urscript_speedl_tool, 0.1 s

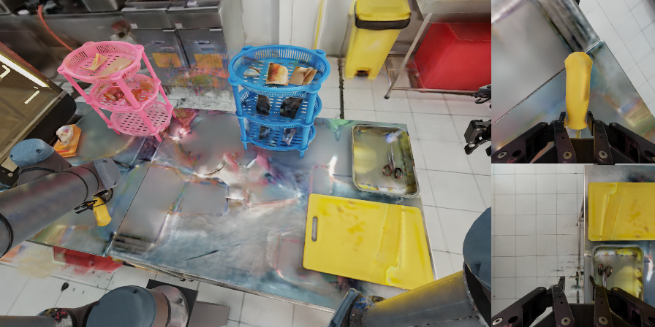R 556 542 354, 0 100 0, -98 0 22, 44. L -605 693 326, -14 99 2, -77 -10 -63, 42. Camera 752, -9 83 54, 99 11 0

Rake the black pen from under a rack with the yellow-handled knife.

speedl(in_tool([0.000, 0.000, 0.000, 0.00, 0.00, 0.00]), a=5) # right
rq_move(127) # right
speedl(in_tool([0.066, -0.015, 0.041, 0.05, -0.11, -0.54]), a=5) # left
rq_move(250) # left
